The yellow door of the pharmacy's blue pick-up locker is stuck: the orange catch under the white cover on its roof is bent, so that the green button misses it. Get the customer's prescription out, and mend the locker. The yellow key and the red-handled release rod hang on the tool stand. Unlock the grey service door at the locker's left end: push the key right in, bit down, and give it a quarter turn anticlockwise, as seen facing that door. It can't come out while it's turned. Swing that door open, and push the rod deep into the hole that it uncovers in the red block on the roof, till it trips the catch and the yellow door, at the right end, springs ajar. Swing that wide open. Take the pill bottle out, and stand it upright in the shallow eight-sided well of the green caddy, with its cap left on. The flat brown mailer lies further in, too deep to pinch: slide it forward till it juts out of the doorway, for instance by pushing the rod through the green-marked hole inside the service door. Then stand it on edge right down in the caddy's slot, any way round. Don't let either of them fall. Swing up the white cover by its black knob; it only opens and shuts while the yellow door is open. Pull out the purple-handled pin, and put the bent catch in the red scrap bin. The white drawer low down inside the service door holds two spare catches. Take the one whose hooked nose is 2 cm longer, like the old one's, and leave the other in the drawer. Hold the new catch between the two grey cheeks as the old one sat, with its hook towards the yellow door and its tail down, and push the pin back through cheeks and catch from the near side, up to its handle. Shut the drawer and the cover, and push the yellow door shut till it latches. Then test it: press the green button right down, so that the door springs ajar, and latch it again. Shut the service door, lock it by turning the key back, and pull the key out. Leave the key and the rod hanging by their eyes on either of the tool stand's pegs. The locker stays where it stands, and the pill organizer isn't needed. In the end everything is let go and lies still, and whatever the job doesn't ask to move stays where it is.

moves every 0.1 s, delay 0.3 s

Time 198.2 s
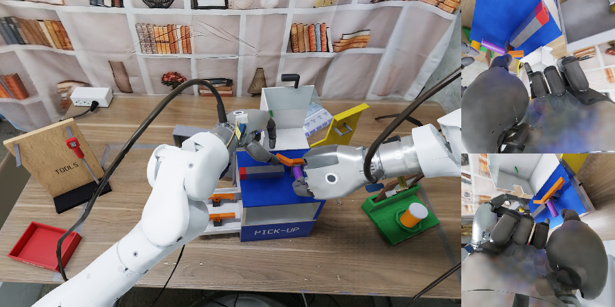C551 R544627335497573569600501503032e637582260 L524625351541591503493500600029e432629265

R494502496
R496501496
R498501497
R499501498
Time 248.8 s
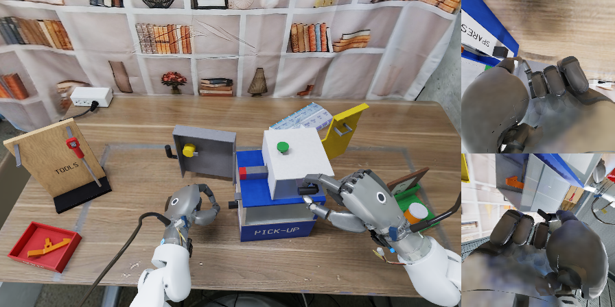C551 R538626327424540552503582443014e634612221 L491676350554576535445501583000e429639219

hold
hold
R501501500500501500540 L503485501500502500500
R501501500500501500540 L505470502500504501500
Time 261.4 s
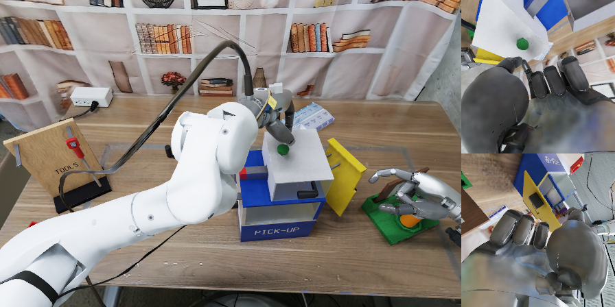C551 R584642334407536500500500400057e634611226 L531613352535594502492501600006e431609285

R483500496 L476503509501497499500
R478500490 L472504509500496499500
R473502485499501500500 L463505513500494499500
R482501489 L476503509501497499500
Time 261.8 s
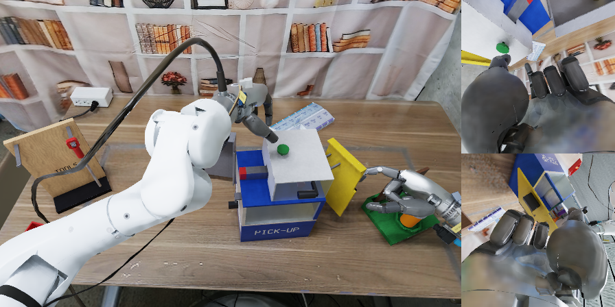C551 R577642335407537498502500400057e634612226 L521613357536593505487500599034e425610281

R485501491 L476504508501497499500
R485501494 L471506509500496498500
R481501493500501500500 L463507511500494498500
R488501494 L474506508500496499500
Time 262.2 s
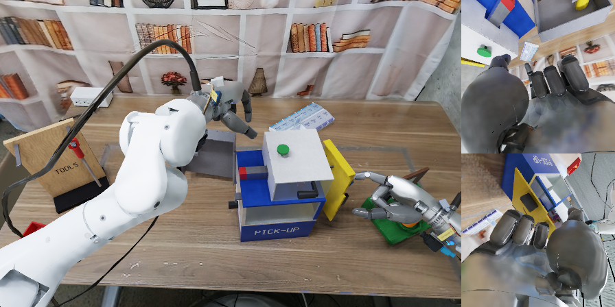C551 R568642331407536499500499400057e635610221 L510615361538592507482499598034e419612274

R491501495 L474508507501496499500
R492501497 L470509507501496499500
R491501497 L462512508500494499500
R494501498 L475508506500496499500
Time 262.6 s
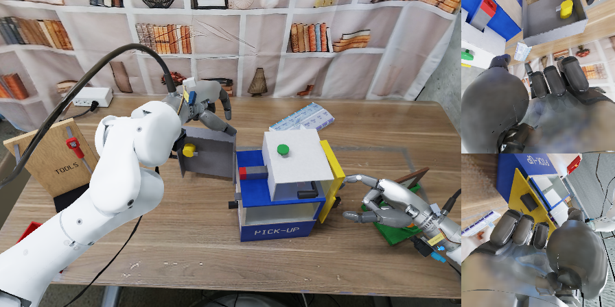C551 R563642329407536501499500400057e635610219 L499616365539591511477499597034e414613268

R495501498 L475510505500496499500
R496501499500501499500 L470512506501495498500
R495501498 L462515507500493498500
R497501498 L475512504499496499500
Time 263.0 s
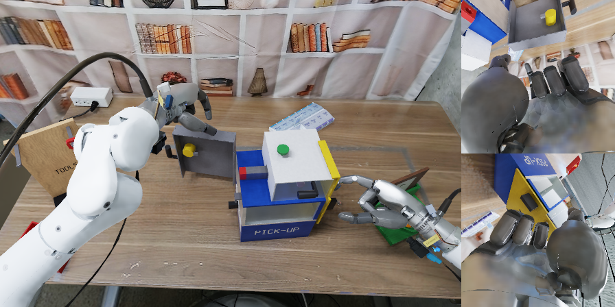C551 R561642329407536501499500400057e635610219 L488619368540590514471498596034e411615261

R498501499 L476513504500496499500
L472516505501495498500
L465521505500493498500
L477516502500495498500
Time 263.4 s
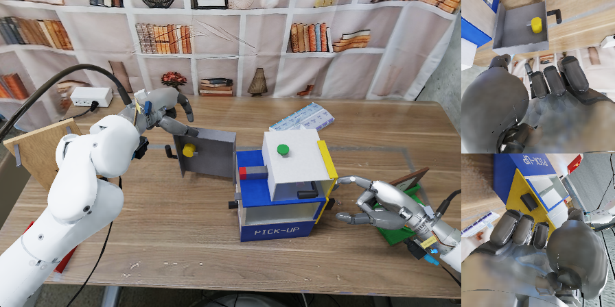C551 R560642329407536502498500400057e635609218 L477623370542589518465498594034e408617254

R508501501 L479517503500495498500
R517501502 L477522505500495497500
R524501505 L471527506500493497500
R517500506 L481519503500495498500
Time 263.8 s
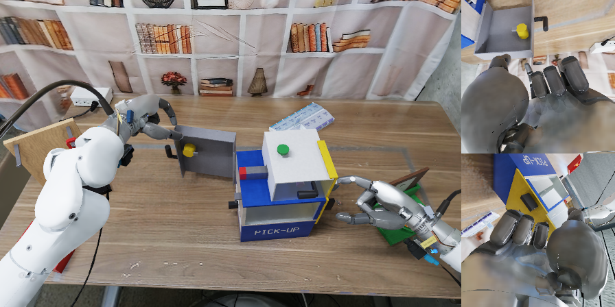C551 R560642329407536501498499400057e635609218 L468628372542588521458498591034e408619249

R520499507 L485522505500496498500
R525498508 L484527509501495497500
R529500510500500500500 L481533509500493496500
R520501507 L488524505499495497500e503505496
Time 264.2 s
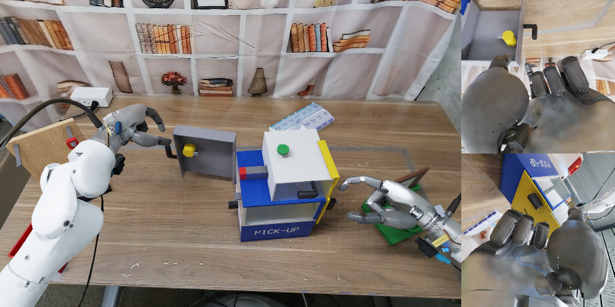C551 R567643329407537501499499400057e635609219 L460636375544586526452498588034e409622244

R517500506 L494519505499497498500e503503500
R515500505 L496518507500497499500
R515500506 L497518507
R512500505 L499515506500498499500
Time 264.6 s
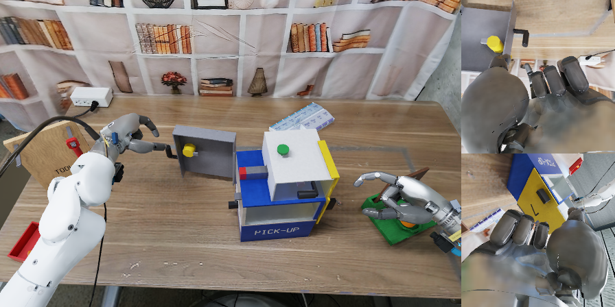C551 R575643331407537500500499400057e635609222 L454645378545584529446500584034e411625242

R510500504 L498511506
R509500503 L499510504500499499500
R508500503 L499508504
R507499503 L500508503500499499500
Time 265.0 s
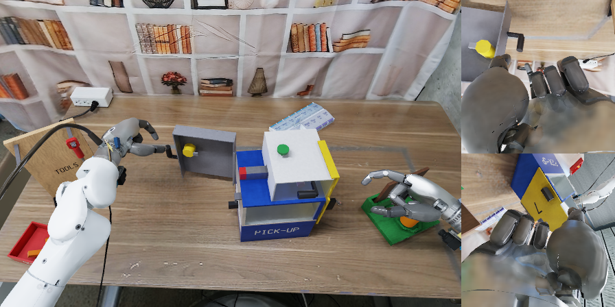C551 R581643333407537500500499400057e635610224 L453651381545583531443501582034e413627242

R507499503 L500508503
R507499502 L500508503500499499500
R505500502 L500505502
R502500502 L501503501
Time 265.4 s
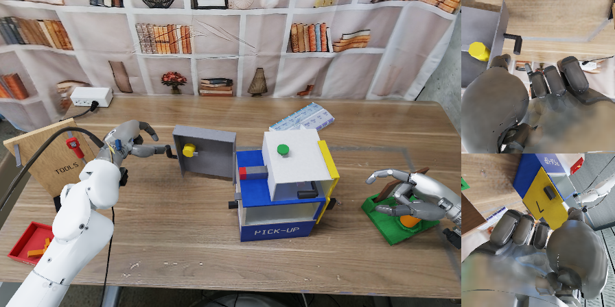C551 R583643333407537500500499400057e635610225 L452654382546583532442501581034e415628243

hold
hold
hold
hold
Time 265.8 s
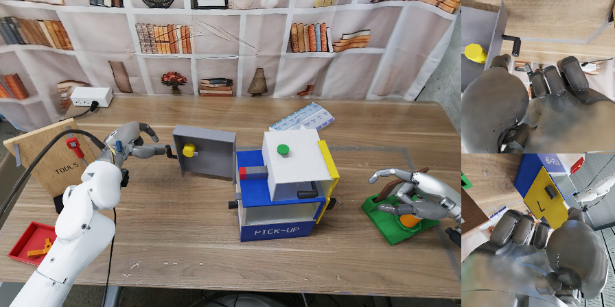C551 R584643334407537500500499400057e635611225 L452655383546583533441501581034e416629243

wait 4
L503507503
L506512505
L507512504
L506510503
L504508504
L504508503
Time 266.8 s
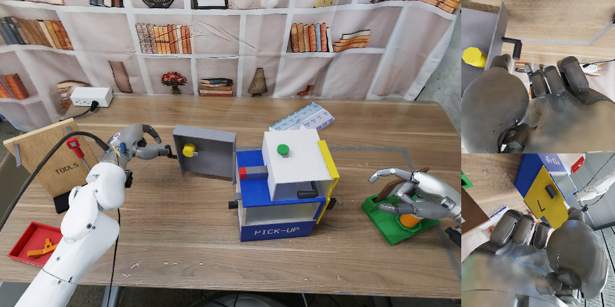C551 R584643334407537500499499400057e635611225 L453658384546582532441501581034e417629244

L502505502
L502505502
L502505503
L504506503
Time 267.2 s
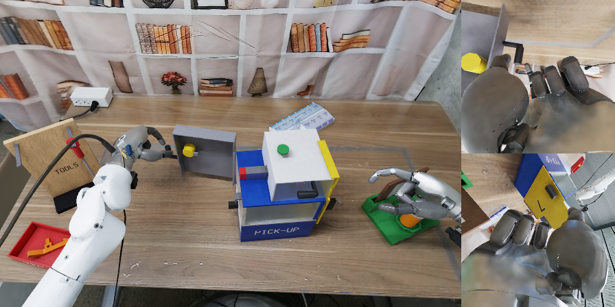C551 R584643334407537500499499400057e635611225 L455661385546582532441502581034e419630245

L503506502
L502503501
hold
hold
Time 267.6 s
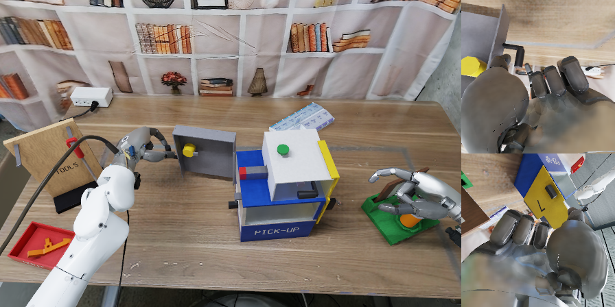C551 R584643334407537500499499400057e635611225 L457664386546582532441501581034e420631246

hold
hold
L499500500500500500465
L500500500500500500465
L499500500500500500490
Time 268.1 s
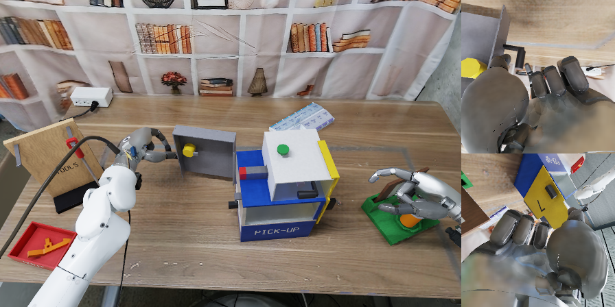C551 R584643334407537500499499400057e635611225 L457664387546582532441501581034e420631246

L499500500500500500490
L499501500500500500490
L497500485502500498490
L494500470503500496490
L494501467503501496490
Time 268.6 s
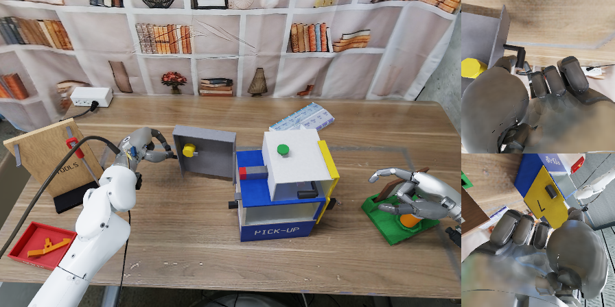C551 R584643334407537500499499400058e635611225 L457664387546582532441501581014e419631244

L497501466503501496490
L499501463504501495490
L500501466503501495490
L504501465503501495490
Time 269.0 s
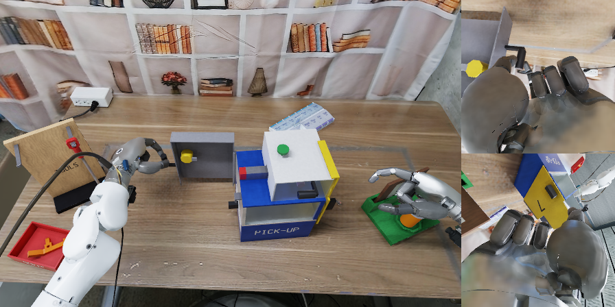C551 R584643334407537500499499400058e635611225 L455664376551578536441501581014e417632233

L507501463503501495490
L507501466503501495490
L511501467503502495490
L514501465503502495490
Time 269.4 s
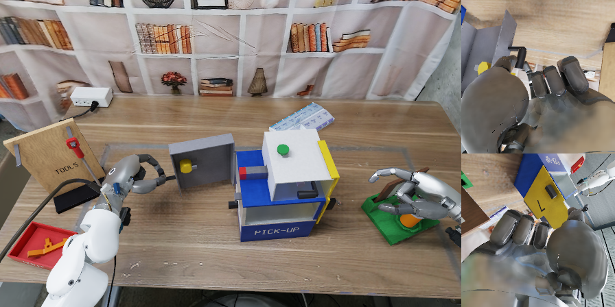C551 R584643334407537500499499400058e635611225 L455664364555574539442501582014e416632221

L514501468503501495490
L517501469503501494490
L521500467503502494490
L521500470502502495490e502493476
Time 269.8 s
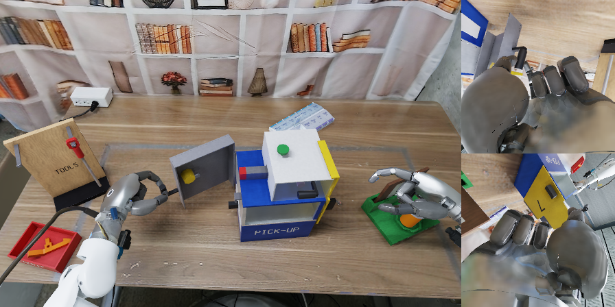C551 R584643334407537500499499400058e635611225 L458664352560568541444500583014e417630208

L524501472502501495490
L527500473503501494490
L527500475503502495490
L530501477503502495490
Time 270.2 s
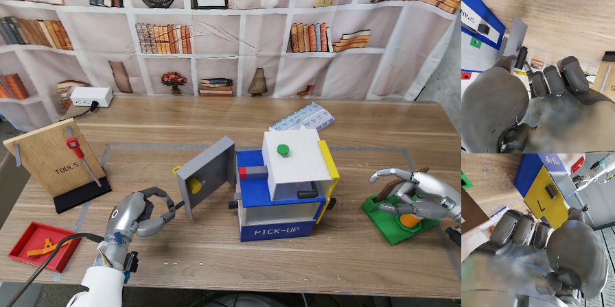C551 R584643334407537500499499400058e635611225 L465664340565562543444500583014e419629198

L533500477503502494490
L533500479502502494490
L536500482502503494490
L538500484503503494490
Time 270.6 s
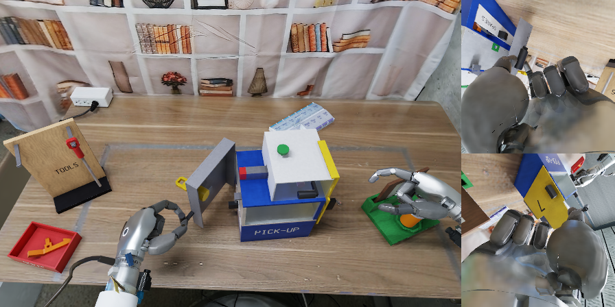C551 R584643334407537500499499400058e635611225 L473664332569556546445500583014e422628192

L536500486503502494490
L532500491502501495490
L526500495502501496490
L522500496502501496490
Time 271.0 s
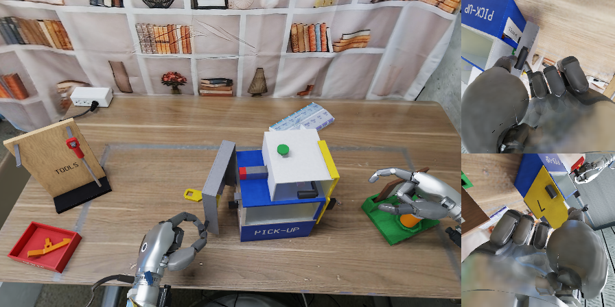C551 R584643334407537500499499400058e635611225 L488664324574548546447500585014e427629188

L515500498501501497490
L512500500
L511500500501500498490
L510500500
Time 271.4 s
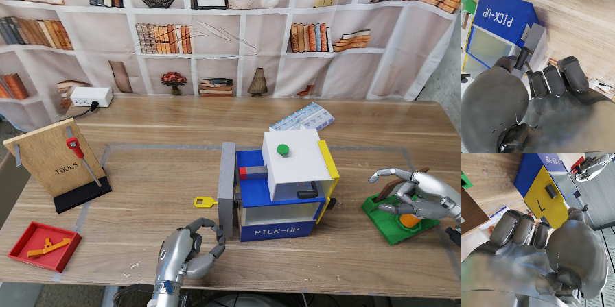C551 R584643334407537500499499400058e635611225 L496664321577544547448501585014e431631188

L506500501
L505500501501500499490
L506500501
L507500501
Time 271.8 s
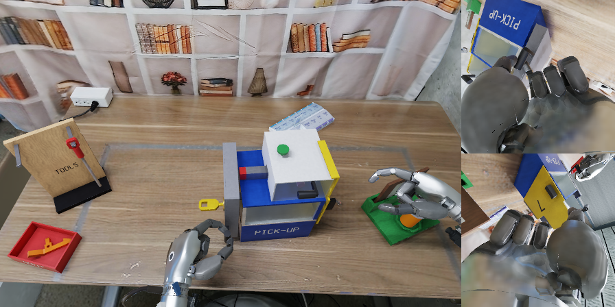C551 R584643334407537500499499400058e635611225 L500664321578541546449501586014e433632189

L507500501501500499490
L504500501
L504500501
L504500501
